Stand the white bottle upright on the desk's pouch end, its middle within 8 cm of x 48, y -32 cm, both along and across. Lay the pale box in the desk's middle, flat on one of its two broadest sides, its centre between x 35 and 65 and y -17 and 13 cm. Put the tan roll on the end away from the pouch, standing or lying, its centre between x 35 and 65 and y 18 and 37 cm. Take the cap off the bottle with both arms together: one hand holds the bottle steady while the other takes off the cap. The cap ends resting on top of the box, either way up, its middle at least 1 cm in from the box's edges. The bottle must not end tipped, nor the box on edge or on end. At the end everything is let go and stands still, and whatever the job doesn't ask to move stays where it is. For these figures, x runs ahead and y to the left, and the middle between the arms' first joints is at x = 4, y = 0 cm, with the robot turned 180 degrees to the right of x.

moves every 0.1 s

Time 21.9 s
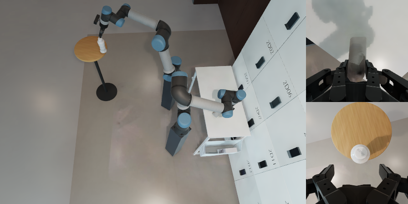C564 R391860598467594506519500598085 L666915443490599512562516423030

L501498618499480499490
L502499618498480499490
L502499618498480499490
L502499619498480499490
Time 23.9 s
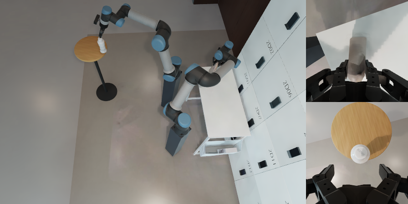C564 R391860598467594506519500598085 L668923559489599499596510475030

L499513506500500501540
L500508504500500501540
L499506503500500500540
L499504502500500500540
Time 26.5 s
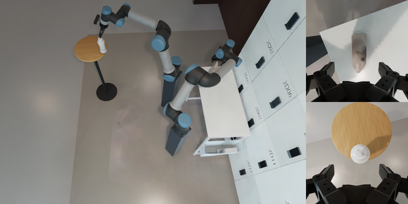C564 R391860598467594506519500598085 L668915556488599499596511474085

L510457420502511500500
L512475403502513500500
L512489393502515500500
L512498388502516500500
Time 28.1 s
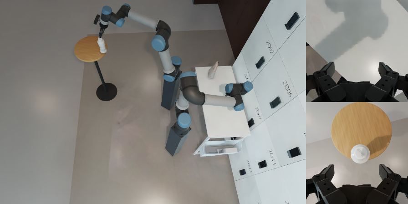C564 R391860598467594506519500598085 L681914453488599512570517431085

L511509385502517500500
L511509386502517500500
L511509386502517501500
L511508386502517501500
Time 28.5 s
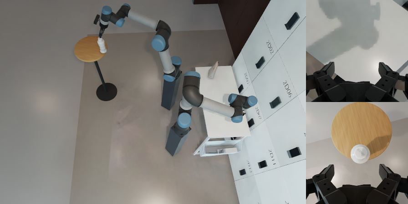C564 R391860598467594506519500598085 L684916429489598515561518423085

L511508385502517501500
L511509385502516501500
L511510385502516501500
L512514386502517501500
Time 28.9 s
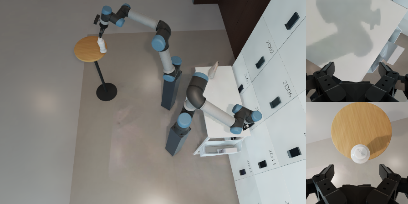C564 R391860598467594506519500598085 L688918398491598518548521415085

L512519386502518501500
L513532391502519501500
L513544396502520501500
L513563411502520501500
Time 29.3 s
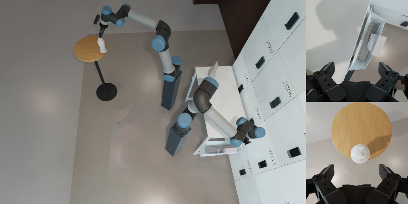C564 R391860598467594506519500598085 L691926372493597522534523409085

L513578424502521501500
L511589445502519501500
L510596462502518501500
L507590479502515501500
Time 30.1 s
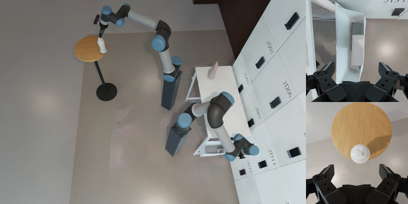C564 R391860598467594506519500598085 L696962355497597526511526404085

L499518501
L499510501
L499505501
L499503501
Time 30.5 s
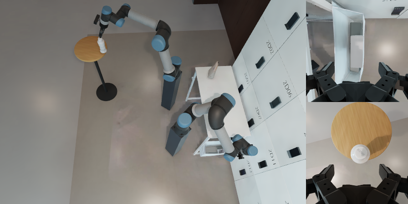C564 R391860598467594506519500598085 L696965356498597525509525404085

L499502500
L499501501
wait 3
R498504501 L499504501
R496508503 L499508502
R489521507500500500491 L499520505
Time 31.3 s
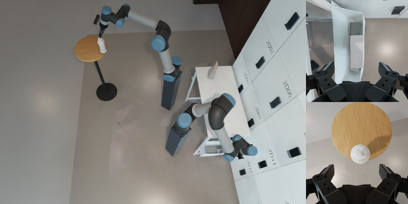C564 R390861598467594506519500598085 L695967356498597525508526404085

R483533512500500500491 L499531508
R479543514500500500487 L500544512501499500491
R477549515500500500487 L500555515501499500491
R479547513500500500495 L500558516500499500489
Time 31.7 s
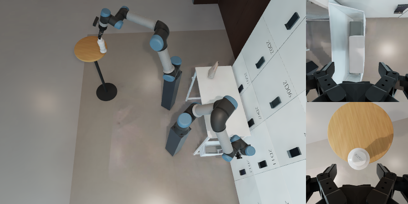C564 R386869601467594506519500598074 L695976358498597526509526404081

R481544510 L500557517
R485537507 L499551515
R488531505 L499544513
R492522503 L499535510
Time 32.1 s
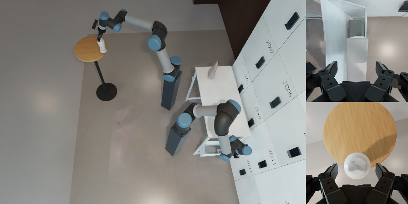C564 R382878603466594506519500598072 L695989362498597525509526404074

R495515502 L499528508
R497509501 L499519505
R498506501 L499512504
R499504501500500500460 L500506502501500500460
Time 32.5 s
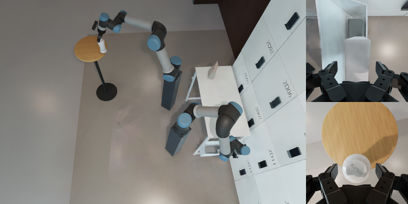C564 R381881603467594506519500598072 L695994363498597525509526404074

R499502500500500500460 L500503501501500500460
R500500500500500500460 L500501501500500500460
hold
R500498500500500500460 L500500500500500500460
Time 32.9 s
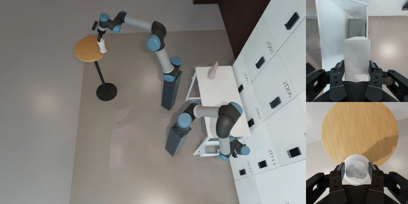C564 R381882603467594506519500598042 L695994364498597526509526404040

R500498500500500500460 L500500500500500500460
R500498500500500500462 L500500500500500500464
R500498500500500500462 L500500500500500500464
R500498500500500500462 L500500500500500500464
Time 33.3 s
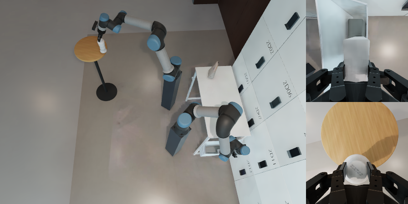C564 R381882603467594506519500598038 L695994364498597526509526404036

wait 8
R502496499 L500495499
R503492499 L500490498
R507481498 L500476497
R510470497 L501461495
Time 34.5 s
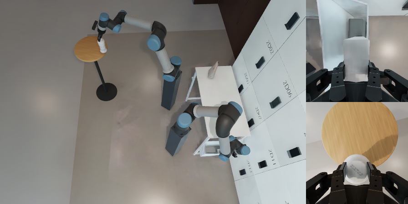C564 R382880603467594506519500598038 L695993364497596526509526404036

R520462486 L501442493
R530457475 L502427490
R542464457 L502415487501500500490
R551473442 L502407485502500500490
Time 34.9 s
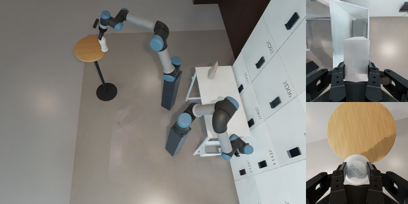C564 R386872600467594506519500598038 L695980363497596527509527404036

R558482431 L501401480507500500490
R562488424 L500397477511501500490
R563492421 L499393471518501501490
R564494420 L498390466524502501490
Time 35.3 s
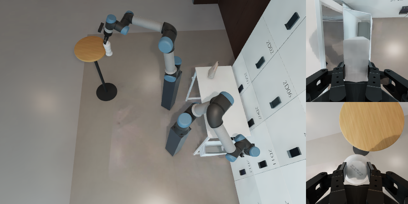C564 R402868581467594506519500598038 L695955357496593535508536407036

R562495423 L497391463527502501490
R559495427 L497392462528502501490
R551496437 L497403466526502501490
R545496445 L497415469523502501490
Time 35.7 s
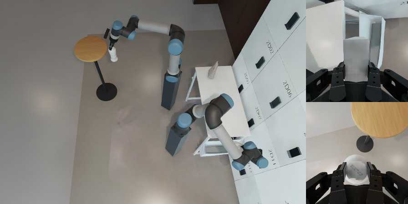C564 R415867563467594506519500598038 L694930349495583556506556417036

R534497458 L498435476518502501490
R526498469 L498451482513501500490
R517499480 L499468488508501500490
R511499488 L499481492505501500490
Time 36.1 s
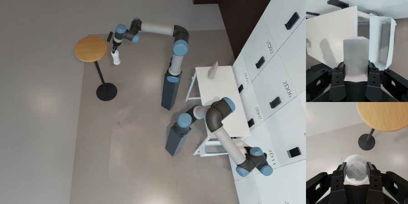C564 R422866555467594506519500598038 L694917344496575566505566425036

R506500493 L500489495
R504500496 L500494497
R503500498 L500496498
R502500499 L500498498
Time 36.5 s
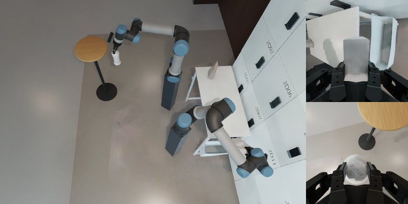C564 R423866554466594506519500598038 L694916344496574567504567426036

R502500499 L500498498
R502500499 L500498498
L500498498
L500498498
L500498498
L500499498
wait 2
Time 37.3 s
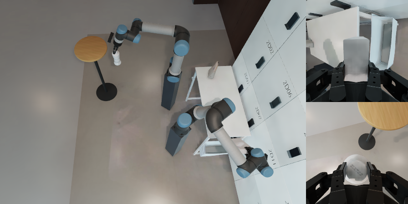C564 R423866554466594506519500598038 L694915343496574567504567426036

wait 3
R502500498 L500501505
R504500495 L499501510502500500490
R511499487 L498503524505500500490
R517499480 L496505537508500500490
R528498470 L493507558513500501490
R536498461 L491509575517499501490
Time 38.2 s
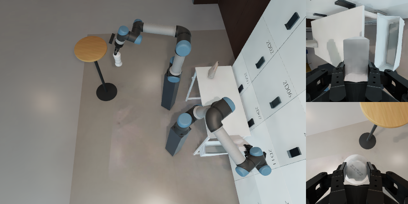C564 R427866549467594506519500598038 L693917351496570572504572431036

R547498452 L489511590520499501490
R555497445 L488512601523499501490
R562497441 L487513607523500501490
R567497439 L486514611523500502490
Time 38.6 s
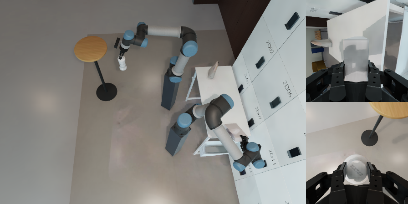C564 R439865536467594506519500598038 L691920374495555583503583445036

R571498439 L486515612521500502490
R573498439 L486516613519500502490
R575498441 L486517613517500501490
R576498443 L486518613515500501490
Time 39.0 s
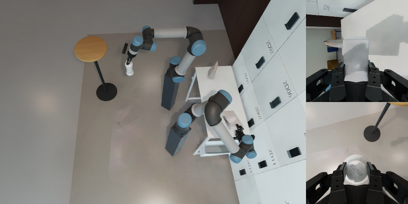C564 R456865521467594507519500598038 L688925400495541591502591459036

R578498445 L486519613513500501490
R579498447 L486520612511500500490
R581499450 L486521612509500500490
R583499452 L486521612508500500490
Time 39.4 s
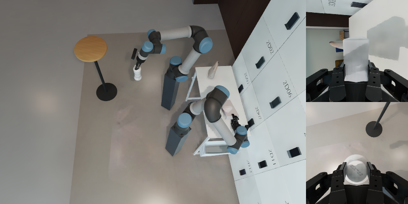C564 R475864508467594507519500598038 L686930427495531595502595469036

R584499455 L486521610508500501490
R585499457500499500490 L486521609507500501490
R587500460 L487521599507499501490
R588500463 L488521589506499501490
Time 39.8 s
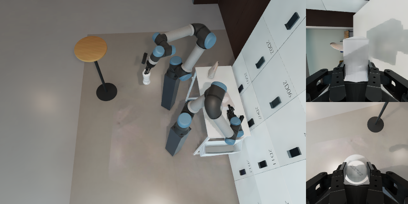C564 R493864498467594506519500598038 L684934449495526596502597474036

R589500466 L489523570504499501490
R590500468500499500490 L491524554
R591501471 L493523537
R591500474 L495521526
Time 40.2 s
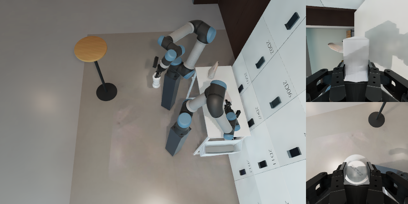C564 R517864489467594506518500598038 L682940466494523597501597477036

R592500477500498500490 L496516516501500500540
R593500479 L497510510501500500540
R593500482 L497506506500500500540
R594500484 L497503504500500500540
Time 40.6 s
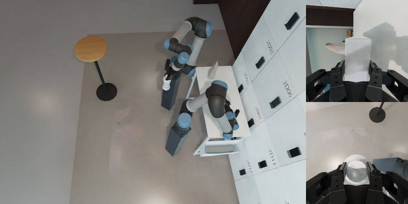C564 R540864484467594506517500599038 L682943469494522597502597478051

R594501487 L497503503498500500540
R595501490500498500490 L497504503496500500527
R595501493 L497508504490500500511
R595502495 L497511504485500500509
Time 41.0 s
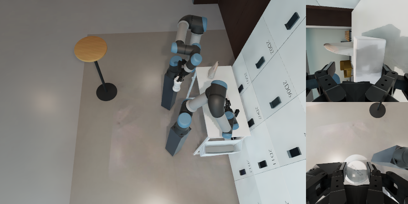C564 R563865481467594505516500599038 L681944469494526596502597474083

R595502497 L497514504478500499500
R595503499500498501490 L498517503473500499500
R596504498 L499515492473500498500
R596505497 L500513481474500498500
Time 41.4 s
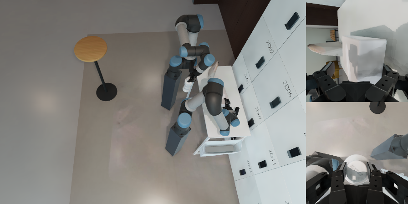C564 R585865480466594505515500599038 L681948469494544590503590456085

R596507494 L500509467478500496500
R596509491500499500490 L500506457481500494500
R595513485 L498499448488500485500
R594515481500498499490 L496493443494499476500
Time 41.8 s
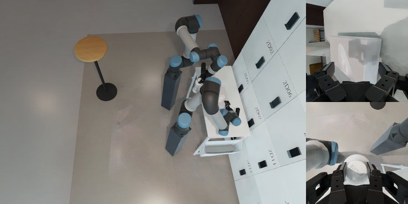C564 R608867478466594504514500599038 L682950460497558582508582443085

R592518475 L494487433500497465500
R590521471 L492483426504496456500
R588524465 L490482419507494448500
R585526461 L489482414509494443500
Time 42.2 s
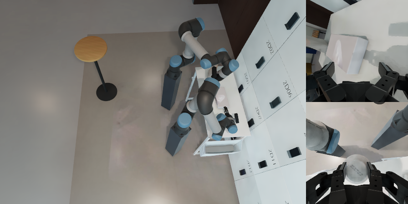C564 R629872471466594504512500599038 L680946443513554583536576445085

R582529455 L489485415510494441500
R562523464 L490489431508495451500
R559525461 L490491429509495449500
R542518471 L492494444507497459500
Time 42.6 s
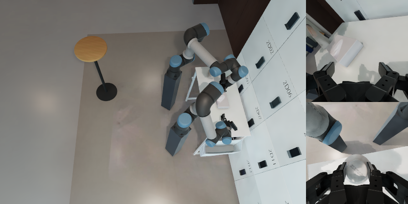C564 R645878462466594504512500599038 L678944426528540588565559453085

R545522465 L492497442508496456500
R549526458500499500490 L492499438508496452500
R553531448 L492501438509496452500
R556536441 L492503439508496452500
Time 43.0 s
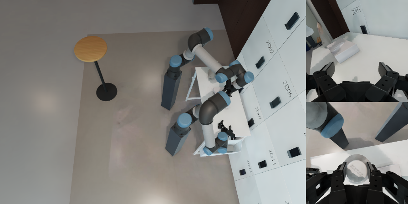C564 R656883453466594504512500599038 L677943412536522591584534459085

R556539435 L492503446508496458500
R555541432 L493503453507496463500
R552543430 L494502465505497472500
R550544429 L496502475504498480500
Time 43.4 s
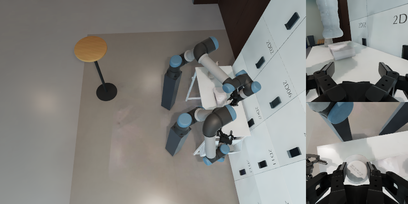C564 R669892437466594504511500599038 L675944400537505593592508463085

R544547435 L497501484502499487500
R539550441 L498501491501499493500
R530553454 L498500496501499496500
R523554465 L499500499
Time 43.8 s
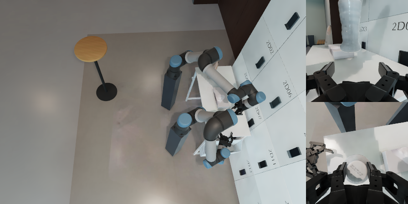C564 R679903423466594504511500599038 L675944397537500593593500463085

R515552477
R509548486
R505539492
R502532496
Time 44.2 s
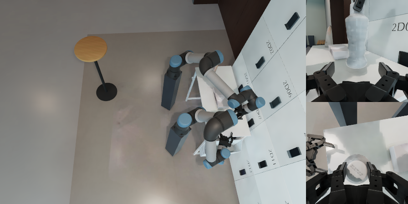C564 R681913419466594503511500599038 L675944397537500593593500463085

R501523497
R500515498
R500510499
R500507499
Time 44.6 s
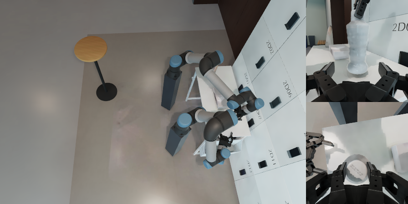C564 R682917418466594503511501599038 L674944397536500593593500464085

R500506499
R500505499
R500505499
R500504499
R500504499
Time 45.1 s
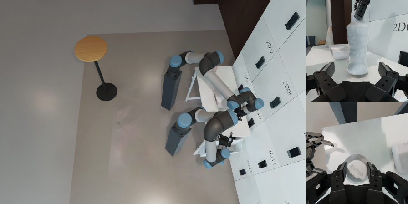C564 R682918418466594503511500599038 L674944397536500593593500464085

R500503499
R500502499
hold
hold
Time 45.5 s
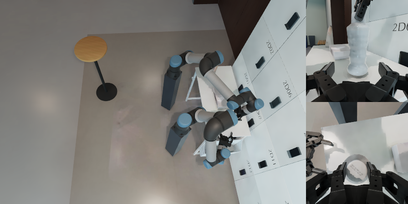C564 R682919418466594504511500599038 L674944397536500593593500464085

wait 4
L502499504
L504499509
L509497522
L514495533
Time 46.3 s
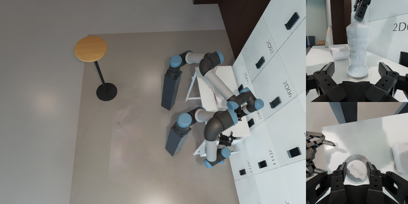C564 R682919418466594504511500599038 L675944399536500593593500464085

L519494544
L521494551
L522495553
L522497554
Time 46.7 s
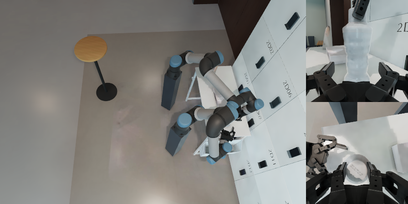C564 R682919418466594504511500599038 L680943410536500593593500464085

L521498553
L520499552
L516499543
L513499535
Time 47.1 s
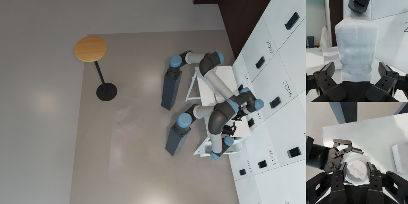C564 R682919418466594504511500599038 L685943422536500593593501464085

L509499524499500500460
L506499515499500500460
L503499508499500500460
L501499504
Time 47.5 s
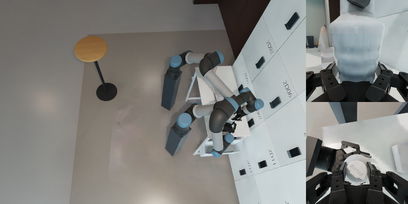C564 R682919418466594504511500599038 L687943427536500593593501464063

L501499502500500499460
L500498501500500499460
L500498501500500499460
L500499501500500500460
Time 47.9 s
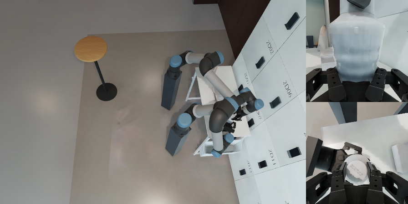C564 R682919418466594504511500599038 L687943427537500593593500463037

L500499501500500500463
L500499501500500500464
L500499501500500500465
L500499501500500500466
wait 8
R500500500500498500490
R500500500500496500490
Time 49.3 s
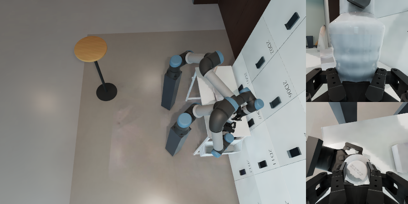C564 R682919418466594504511500599038 L687943427537500593593500463033

R500500499500490500490
R499499499500484500490
R499499499500478500490
R499499499500473500490
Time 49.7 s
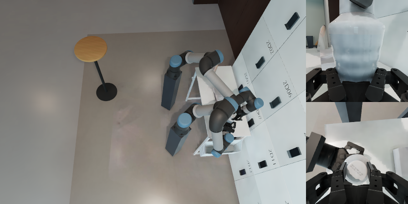C564 R682919418466594500500500600038 L687943427537500593593500463033

R499499499500470500490
R499499499500468500490
R499499499500467501490
R499499499499467501490
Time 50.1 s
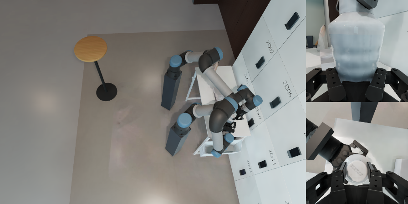C564 R682919418467594492474500597038 L687943427537500593593500463033

R499499499499467501490
R500499499499467500490
R500499499500467500490
R500498499500467500490
